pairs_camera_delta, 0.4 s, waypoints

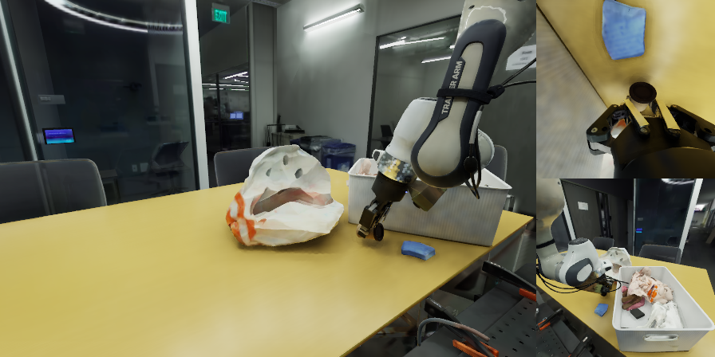R 258 135 686, -23 85 48, -68 21 -70, 40. Camera 341, -1 -97 -25

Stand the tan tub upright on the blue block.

position x=+31 y=-48 z=-29 rotation rx=-12.6 ry=-2.9 rz=-25.7 grip=-40
